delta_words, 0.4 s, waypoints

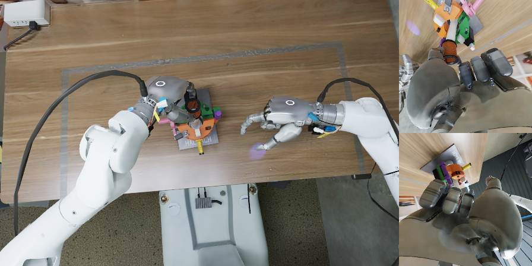R 143 679 92, -57 68 -46, 68 7 -73, 45, tips -59 -133 237, -57 -187 236, -27 -142 136, -6 -143 132, 16 -145 128. L -22 658 171, 31 94 -15, -7 18 98, 34, tips -50 147 227, -49 192 228, -21 153 128, -1 156 123, 20 157 118. Camera 888, 0 99 16, 100 0 0

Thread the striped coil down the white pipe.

R tipaway 0 open 3t500500500i500501500 L left 3 up 3 away 4 tipnear 3 tipright 2 close 13t500500500i500500500r500500500
